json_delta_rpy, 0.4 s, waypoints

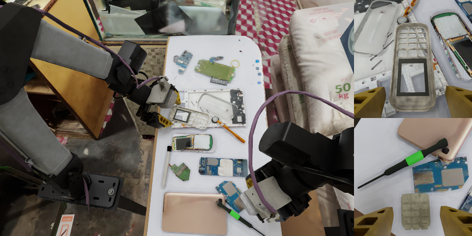R 34 -78 26, -25 36 -90, 78 63 4, 49. L 237 158 11, -10 -77 -63, -98 19 -8, 64. Camera -55 58 552, 45 14 -88, 15 -99 -8

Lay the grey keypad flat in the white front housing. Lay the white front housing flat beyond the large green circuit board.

{"right": {"position": {"x": -1.2, "y": -6.6, "z": -38.6}, "rotation": {"roll": -2.4, "pitch": 0.7, "yaw": -0.2}}, "left": {"position": {"x": 2.1, "y": 0.8, "z": -1.5}, "rotation": {"roll": 0.6, "pitch": -0.4, "yaw": 0.4}}}
